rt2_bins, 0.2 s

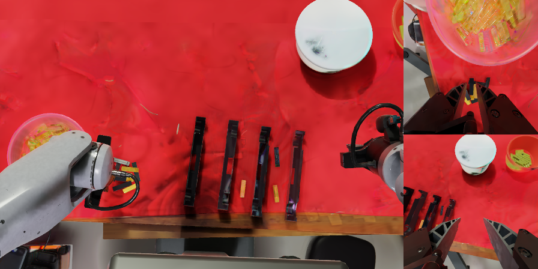R 261 -283 163, 33 5 -94, 15 -99 0, 43. L 200 212 35, 0 0 -100, 99 -12 0, 18. Camera 98 14 1086, 19 1 -98, 4 -100 0

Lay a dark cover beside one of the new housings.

0 128 128 128 128 128 128 118 129 128 122 128 128 128 199
